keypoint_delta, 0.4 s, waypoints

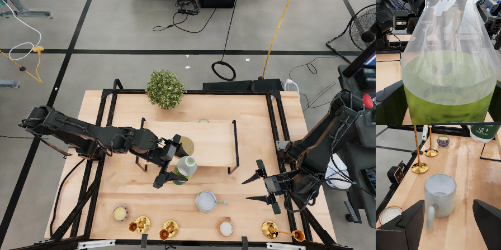R 210 730 74, -89 43 -17, -20 -3 98, 45. L -4 646 132, 88 35 -33, -29 -16 -94, 62. Camera 928, 0 91 42, 100 0 0

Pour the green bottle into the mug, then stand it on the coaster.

R500499500500501496499502505 L492491525520495549494479472
